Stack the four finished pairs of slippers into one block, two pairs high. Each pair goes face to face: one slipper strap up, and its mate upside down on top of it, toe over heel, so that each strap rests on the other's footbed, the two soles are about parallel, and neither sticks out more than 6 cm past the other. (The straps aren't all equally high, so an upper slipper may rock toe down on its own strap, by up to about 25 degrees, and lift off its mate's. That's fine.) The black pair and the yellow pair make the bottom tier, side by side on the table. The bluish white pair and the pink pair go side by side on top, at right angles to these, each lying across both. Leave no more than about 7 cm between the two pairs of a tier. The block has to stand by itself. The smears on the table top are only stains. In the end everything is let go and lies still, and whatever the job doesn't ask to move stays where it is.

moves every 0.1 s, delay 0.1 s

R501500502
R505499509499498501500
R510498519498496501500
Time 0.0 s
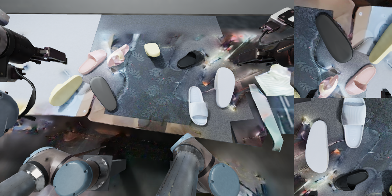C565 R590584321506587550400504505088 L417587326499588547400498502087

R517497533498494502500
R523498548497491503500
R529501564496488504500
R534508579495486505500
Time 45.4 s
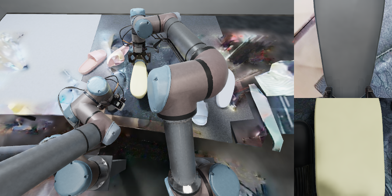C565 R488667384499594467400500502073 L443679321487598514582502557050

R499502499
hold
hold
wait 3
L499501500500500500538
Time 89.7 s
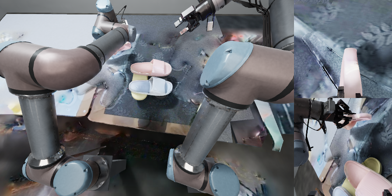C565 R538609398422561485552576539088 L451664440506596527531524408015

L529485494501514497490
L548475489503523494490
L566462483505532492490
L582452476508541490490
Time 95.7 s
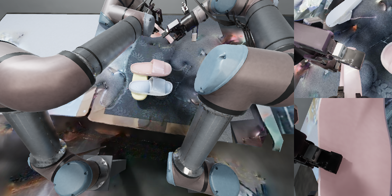C565 R523621396421559485549576542088 L521614406568572512439565455015

R498503501499500501460
R499503501499500501460
R499502501
R499501501500500500460
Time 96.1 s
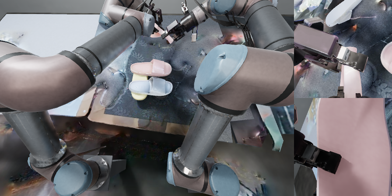C565 R523622396421559485549577542075 L520614406568572512439565455016

R499501501500500500460
R499501501500500500460
hold
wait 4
L500500499500500500535
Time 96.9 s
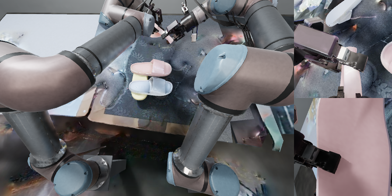C565 R523622396421559485549577542075 L520614406568572512439565455015

L500499499500500500535
L500499499500500500535
L500499499500500500535
L495494498500500500531
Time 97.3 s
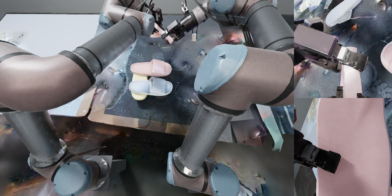C565 R523622396421559485549577542075 L520614406568572512439565455027

L490489497500500500515
L474471494
L458456492
L463459493
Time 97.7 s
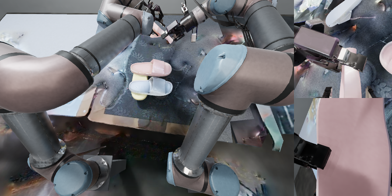C565 R523622396421559485549577542075 L517610405568573512439565455050

L471468495
L483480497
L491489498
L496493499
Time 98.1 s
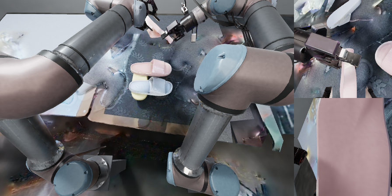C565 R523622396421559485549577542075 L511604404568573512439565455050

L498496499
L499497500
L499497500
L499497500
L499497500
L499498500
L499498500
L499498500
L499498499
L500498499
hold
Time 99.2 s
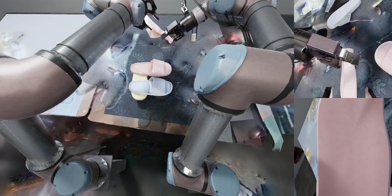C565 R523622396421559485549577542075 L510603404568572512439565455050

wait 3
L486501499500498502500
L449505493499492508500
L395512481497484516500
L336520461495475526500
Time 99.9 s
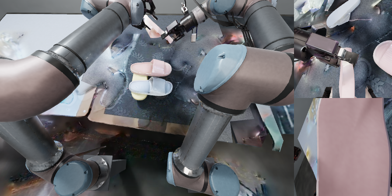C565 R523622396421559485549577542075 L506602403566574514438564454050

L355518463495479522500
L390515469496484517500
L365519447494481521500
L397516457495485517500
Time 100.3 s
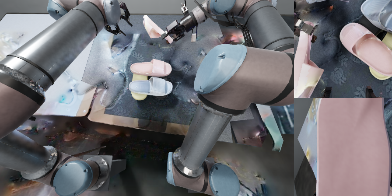C565 R523622396421559485549577542075 L473606396549585521437551441050

L353523425492479524500
L384519437493483519500
L412515450495487515500
L390520426492484519500
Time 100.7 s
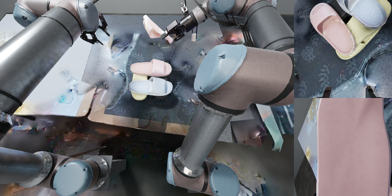C565 R523622396421559485549577542075 L440611380529593522440536428050

L415516441494488515500
L389521413491484520500
L415517430493488515500
L409518419492487517500
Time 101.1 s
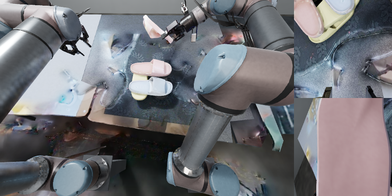C565 R523622396421559485549577542075 L420614366515597520444525421050

L425516429493489514500
L445512446494492511500
L465508464496495507500
L481505480498497504500
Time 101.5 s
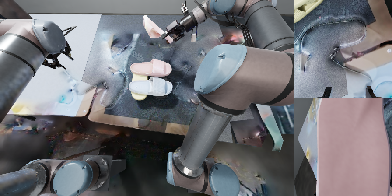C565 R523622396421559485549577542075 L402618350502599515449514415050

L490503490
L495502495
L497502498
L498502499
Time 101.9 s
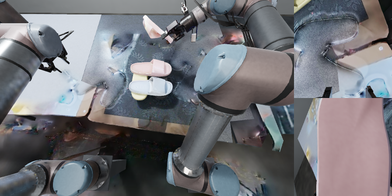C565 R523622396421559485549577542075 L398618346499599514451512414050

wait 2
R498503497502498498490
R495510489506492494490
R491521480513483487490
R488532470521472480490
R488541464527462473490
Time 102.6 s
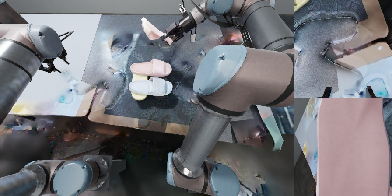C565 R522625394425563483550572548075 L398619346499599514451512414050

R492545463533455467490
R497543467536450463490
R503536474537448461490
R507526482535450461490
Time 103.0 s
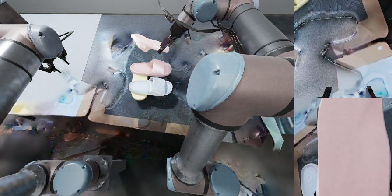C565 R520635385451584479542544580074 L398619346499599514451512414050

R509515490532455463490
R509506495527463468490
R507500499520472475490
R505498500513482484490
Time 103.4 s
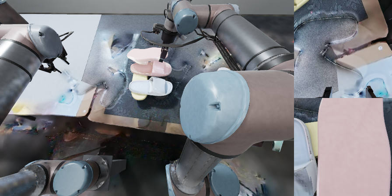C565 R522640381488599494512507599074 L398619346499599514451512414050

R503497501508490490490
R501498500504495495490
R500499500502497498490
hold
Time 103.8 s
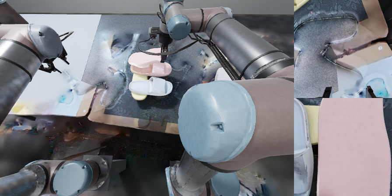C565 R522640382496600499504501600074 L398619346499599514451512414050

hold
hold
hold
hold
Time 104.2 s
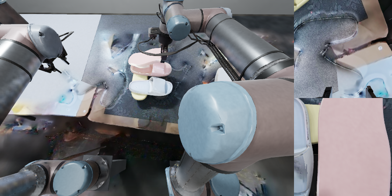C565 R522640382497600500503500600074 L398619346499599514451512414050

R499506501
R499512501499500502490
R499517501499499503490
R499522500499499504490
R500523500499499504490
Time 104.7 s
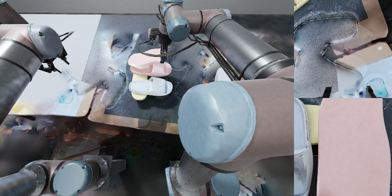C565 R522641382495600500502500600074 L398619346499599514451512414050

R500522500499499503490
R501522500
R501517501
R501512501
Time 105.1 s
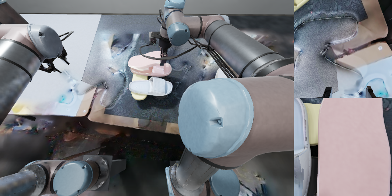C565 R522646382493600499501501600074 L398619346499599514451512414050

R501508501499500500514
R501506500499500500514
R501504500499501500514
R501503500500501500514
